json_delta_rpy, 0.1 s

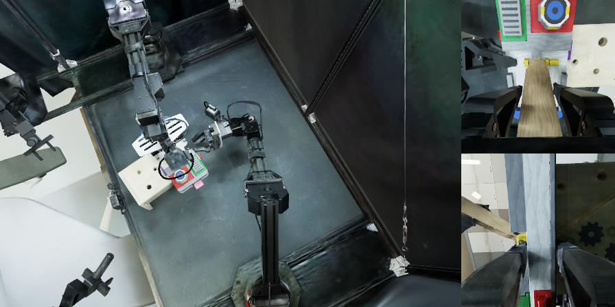R -29 30 139, -100 9 1, -1 0 -100, 22. L -79 44 209, 0 2 -100, -99 -16 0, 41. Camera -40 -298 1037, 13 27 -95, 90 -44 0

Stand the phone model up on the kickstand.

{"right": {"grip": 0.00}, "left": {"position": {"x": 0.1, "y": -0.1, "z": -0.3}, "rotation": {"roll": 0.4, "pitch": 0.1, "yaw": 0.0}, "grip": 0.00}}
